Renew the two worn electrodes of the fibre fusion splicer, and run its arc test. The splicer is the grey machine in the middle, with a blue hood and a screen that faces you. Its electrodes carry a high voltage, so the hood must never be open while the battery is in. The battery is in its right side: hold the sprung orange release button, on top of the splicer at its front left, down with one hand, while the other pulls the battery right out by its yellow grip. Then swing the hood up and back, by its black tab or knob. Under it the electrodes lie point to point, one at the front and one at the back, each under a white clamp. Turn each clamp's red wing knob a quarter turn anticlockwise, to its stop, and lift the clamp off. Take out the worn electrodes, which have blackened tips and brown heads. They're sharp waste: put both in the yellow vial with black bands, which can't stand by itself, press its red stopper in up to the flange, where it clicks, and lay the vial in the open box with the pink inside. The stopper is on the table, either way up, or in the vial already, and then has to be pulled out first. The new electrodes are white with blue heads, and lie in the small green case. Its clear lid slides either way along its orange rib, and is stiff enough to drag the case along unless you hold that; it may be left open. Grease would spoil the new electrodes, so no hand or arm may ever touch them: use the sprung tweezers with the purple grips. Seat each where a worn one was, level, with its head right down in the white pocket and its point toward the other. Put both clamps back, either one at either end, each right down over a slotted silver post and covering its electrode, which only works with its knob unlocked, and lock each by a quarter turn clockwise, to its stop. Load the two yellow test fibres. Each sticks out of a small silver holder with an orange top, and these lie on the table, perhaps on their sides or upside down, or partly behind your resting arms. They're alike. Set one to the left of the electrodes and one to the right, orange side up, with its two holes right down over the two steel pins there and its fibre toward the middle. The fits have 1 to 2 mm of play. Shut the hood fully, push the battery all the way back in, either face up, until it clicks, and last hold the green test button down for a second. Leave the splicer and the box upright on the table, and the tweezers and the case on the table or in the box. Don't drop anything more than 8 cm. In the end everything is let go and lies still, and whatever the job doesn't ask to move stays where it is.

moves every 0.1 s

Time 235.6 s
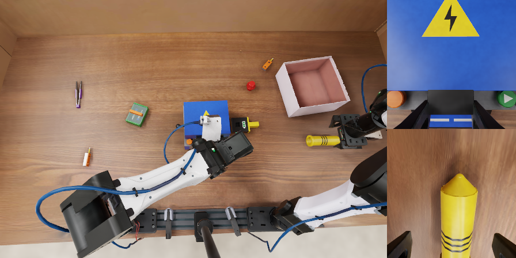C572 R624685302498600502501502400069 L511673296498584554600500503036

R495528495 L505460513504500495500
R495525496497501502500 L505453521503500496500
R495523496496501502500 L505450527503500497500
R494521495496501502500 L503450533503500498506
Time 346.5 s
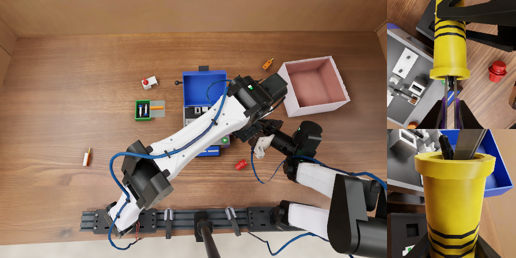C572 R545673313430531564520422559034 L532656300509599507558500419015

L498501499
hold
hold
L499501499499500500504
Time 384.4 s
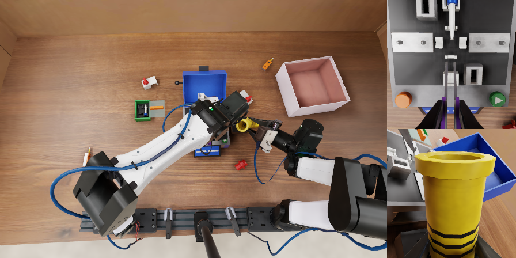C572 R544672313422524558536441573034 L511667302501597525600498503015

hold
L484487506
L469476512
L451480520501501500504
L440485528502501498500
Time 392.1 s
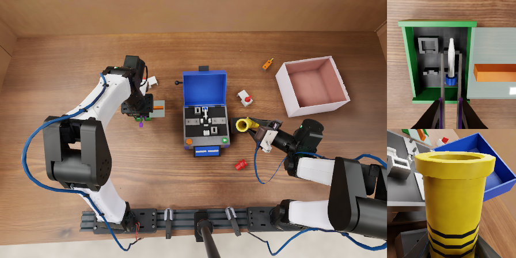C572 R544672313422524558536441573034 L454684325500600501600500503019

L500482503504500500500
L500479502503500500500
L500469502504500500500
L500461503505500500500
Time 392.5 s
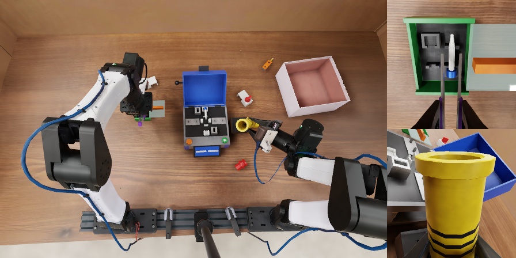C572 R544672313422524558536441573034 L454680324500600499600500503019

L501467503506500500495
L501476505506500500495
L500486501504500500495
L500490500
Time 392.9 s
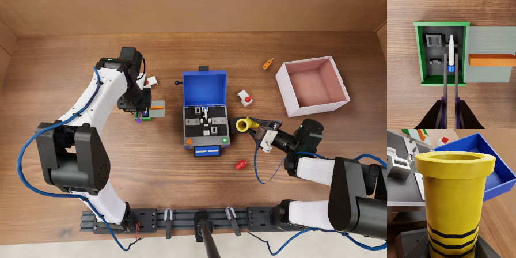C572 R544672313422524558536441573034 L454676325500600502600500503015

L500490500
L500491500
L486481506507489501500
L471473512510479502500
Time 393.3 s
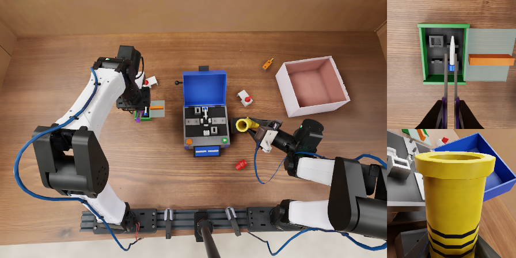C572 R544672313422524558536441573034 L453673326501600505600499506015

L454484519513464504500
L444499523516454506500
L440513523516449510500
L438523514511446511500
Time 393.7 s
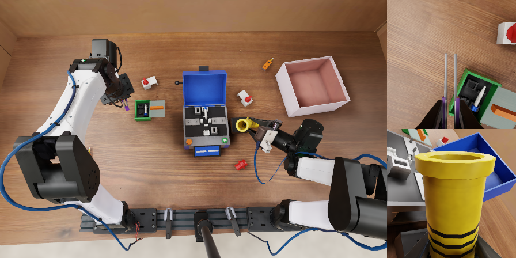C572 R544672313422524558536441573034 L437669336491596525589497546015

L437526511509444514500
L434531512507442515500
L434539511504442517500
L434536516506442520500
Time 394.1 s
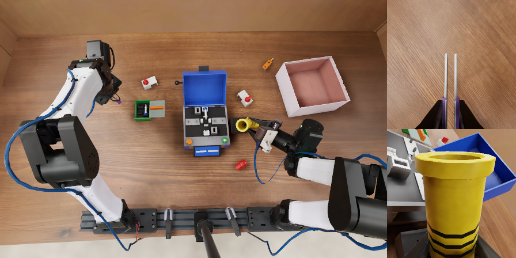C572 R544672313422524558536441573034 L420678342466592519552501585015

L448534513506452519500
L462537505505462517500
L477535498502475512500
L485531497501485509500
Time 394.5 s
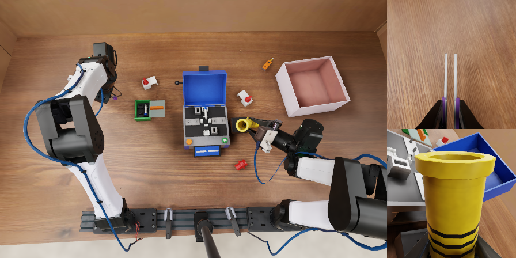C572 R544672313422524558536441573034 L411688346450586508520502598015

L489523499501491507500
L491519498500495505500
L493520495498496504500
L494521493497497504500
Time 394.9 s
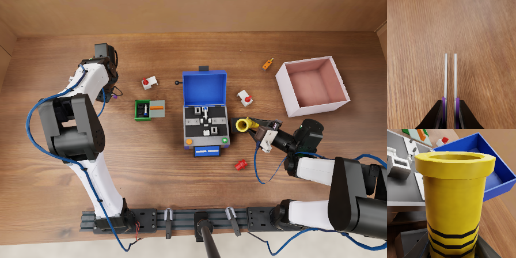C572 R544672313422524558536441573034 L410689348448585510517498599015

L494521491496497504500
L494520490495497504500
L495520489494497504500
L495520489495497503500
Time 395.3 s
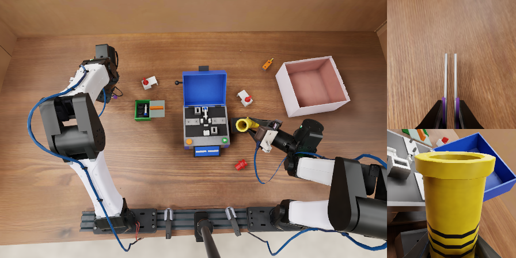C572 R544672313422524558536441573034 L410691347447584509516499599015

L496516491496498503500
L497508494498499502500
L498503497
L499501498
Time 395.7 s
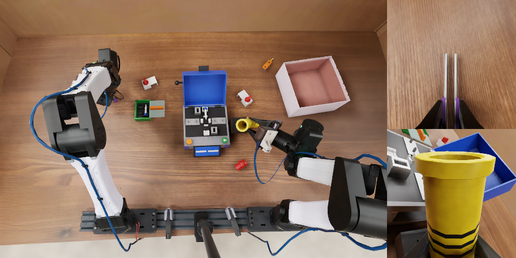C572 R544672313422524558536441573034 L409694346445583506515502599015

hold
hold
L500501500500500499534
L500501500500500499534
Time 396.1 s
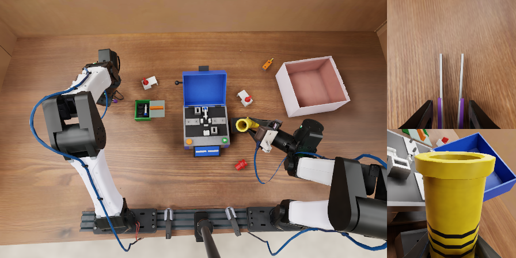C572 R544672313422524558536441573034 L408694345445583506514502599039

L501500500500500499517
hold
L502500501
L502500501
L501494504502500500500
L501488508504500500500
L501483510505500500500
L500478512506500500500
L500476512506500500500
L500474512506501500500
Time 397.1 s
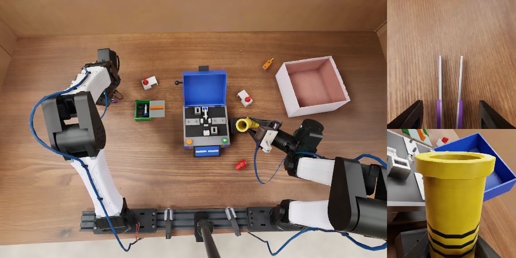C572 R544672313422524558536441573034 L408693346445583506514502599048

L500468511506500500500
L501463511506501500500
L500452512507500500500
L500442512508500500500
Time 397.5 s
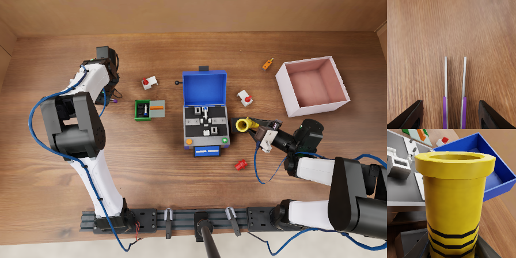C572 R544672313422524558536441573034 L408690345445583503514505599048

L513447509509501514500
L525457505510501528500
L532484498507501538500
L532506494506501541500
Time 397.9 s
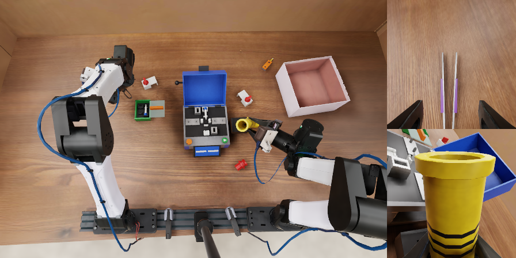C572 R544672313422524558536441573034 L416683345428568510516502599048

L509510495505498531500
L489510495502497520500
L486498499503497511500
L489492500502498507500
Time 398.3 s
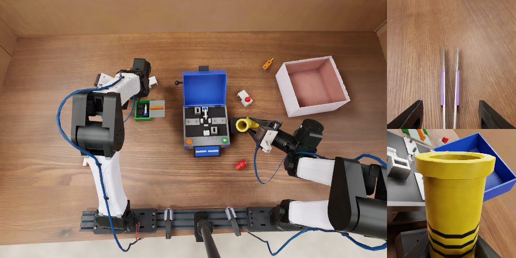C572 R544672313422524558536441573034 L417688344416554511515502599048

L494493500501499505500
L497495500501500504500
L497495501501500503500
L497496500500500503500
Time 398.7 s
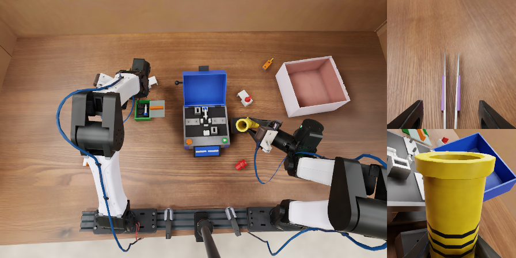C572 R544672313422524558536441573034 L417688344415552511514502599048

L498496500
L499497500
L499498500
hold
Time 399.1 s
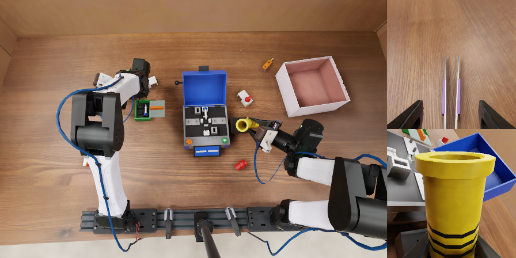C572 R544672313422524558536441573034 L416687344414550511514502599048

hold
hold
L492506501
L484513502
L480516500
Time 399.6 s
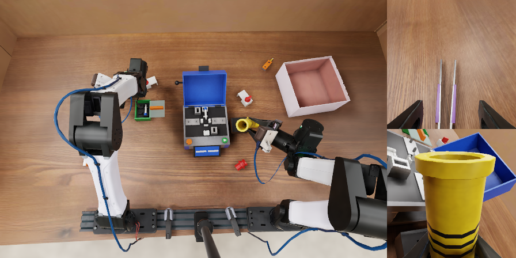C572 R544672313422524558536441573034 L413688346414550513513497599048

L481518498496501500500
L488517498495503499500
L493515498494503499500
L497513498494503499500
